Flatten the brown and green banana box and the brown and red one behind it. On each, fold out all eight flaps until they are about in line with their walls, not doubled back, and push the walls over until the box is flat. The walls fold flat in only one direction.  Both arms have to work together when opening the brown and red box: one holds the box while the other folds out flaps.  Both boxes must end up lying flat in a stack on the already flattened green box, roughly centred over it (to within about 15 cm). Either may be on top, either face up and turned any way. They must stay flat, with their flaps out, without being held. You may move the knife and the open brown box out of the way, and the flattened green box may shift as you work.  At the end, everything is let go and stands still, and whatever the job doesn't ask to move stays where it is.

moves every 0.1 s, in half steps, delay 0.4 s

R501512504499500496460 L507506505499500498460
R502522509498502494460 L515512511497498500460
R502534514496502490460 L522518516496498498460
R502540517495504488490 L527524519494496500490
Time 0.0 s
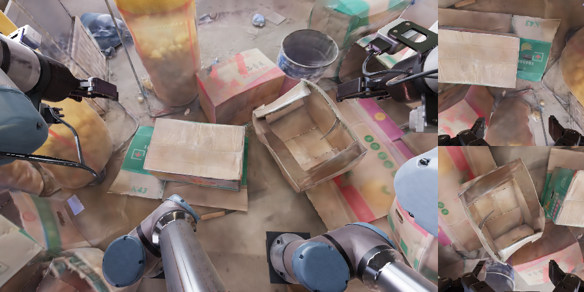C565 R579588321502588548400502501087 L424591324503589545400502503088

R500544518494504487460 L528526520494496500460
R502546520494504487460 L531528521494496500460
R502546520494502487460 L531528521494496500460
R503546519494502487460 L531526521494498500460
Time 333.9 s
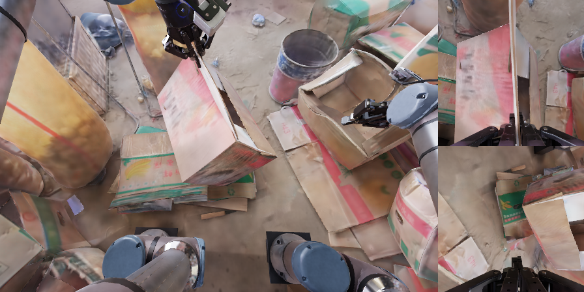C565 R591618324450582527419445517000 L486585346518598508592481534005

R470492511480508502500 L483508483498522501496
R470494511480508502500 L483508483498522501496
R470494511480508502500 L483506483498522501496
R471494512482508500500 L483506483497520500496
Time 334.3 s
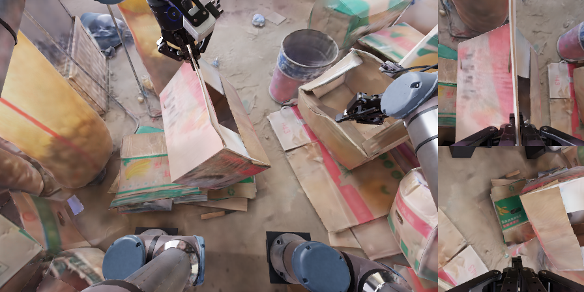C565 R586617326450584520420446526000 L483586344518598506595481523005

R472494511483508502500 L484506485497520500496
R477494510486506502500 L487506488497516500496
R481496509487506501500 L488506489497514500496
R483496507487504501500 L489506491500514500496
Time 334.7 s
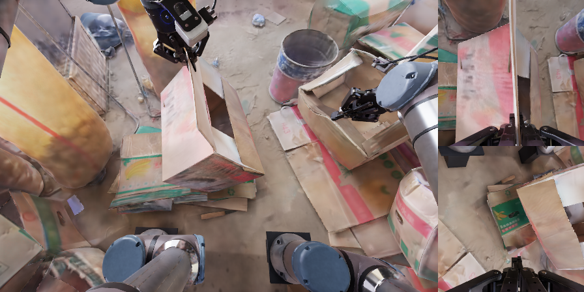C565 R583616327450585515421448533000 L481586342518598504597482514005

R483496507489504499500 L489506491500512500496
R484496506490504501500 L489506491500512500496
R484496506490504501500 L491506492498510501496
R487496506490504501500 L492506491497510500496
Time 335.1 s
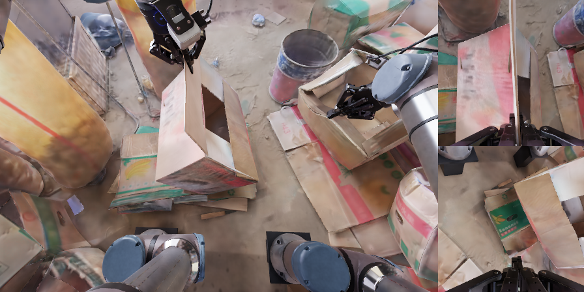C565 R580615328450586511423450538000 L480586340518598502598482508005

R487498506493504501500 L493506492497508500496
R488498505493502501500 L493506492497508500496
R490498504494502500500 L495504494499508498496
R491498505494502500500 L493504495500506500496
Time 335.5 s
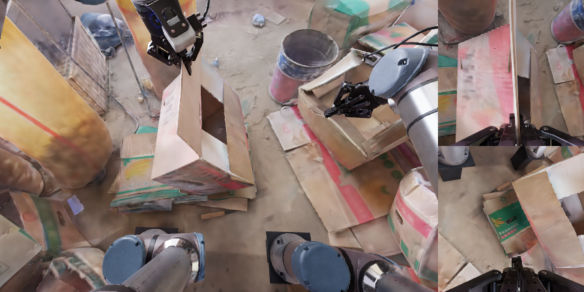C565 R578615328450586508423451542000 L479587340517598502598482503005

R491498505494502500500 L495504494500506500496
R491498505494502500500 L495504494
R493498504494502500500 L496504495498506501496
R493498504 L495504497497506500496
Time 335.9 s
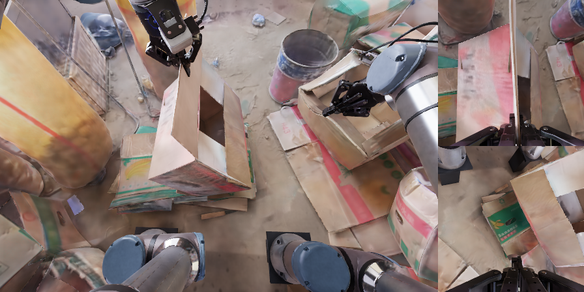C565 R577615329449586506424452544000 L478587339517598501598483500005

R493498504496502501500 L495506497497506500496
R493498504496502501500 L495504497497506500496
R491498505496502501500 L495504497499506498496
R490498504493502501500 L495504497
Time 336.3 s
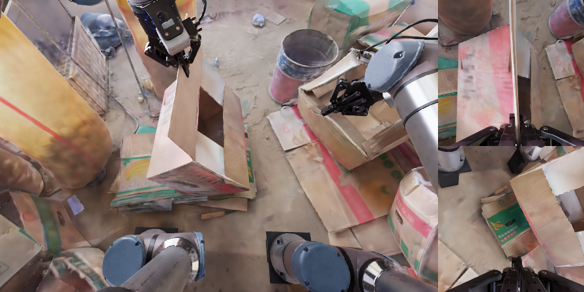C565 R576615329450586505424453546000 L477587338517598501598483498005

R491498502 L495504497500504500496
R494498502 L497504497
R496498501 L497504497
L499504498
